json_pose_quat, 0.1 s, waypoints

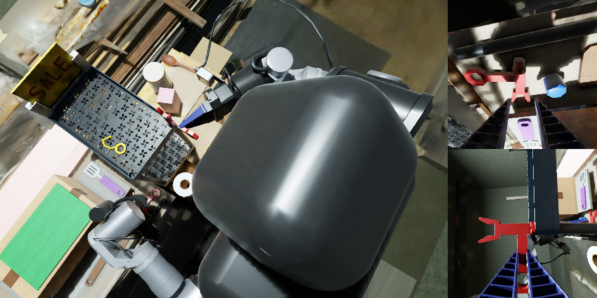R 296 -76 305, 51 86 -1, -5 2 -100, 14. L 367 206 27, 20 -3 -98, 22 98 2, 38. Camera 113 25 950, 10 -16 -98, -86 -51 0
{"right": {"position": [0.296, -0.076, 0.305], "rotation": [0.682, -0.681, 0.208, -0.168], "gripper": 0.014}, "left": {"position": [0.367, 0.206, 0.027], "rotation": [0.101, 0.109, 0.989, -0.003], "gripper": 0.038}}

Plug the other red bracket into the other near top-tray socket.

{"right": {"gripper": 0.000}, "left": {"position": [0.368, 0.202, 0.001], "rotation": [0.100, 0.115, 0.988, 0.002], "gripper": 0.039}}
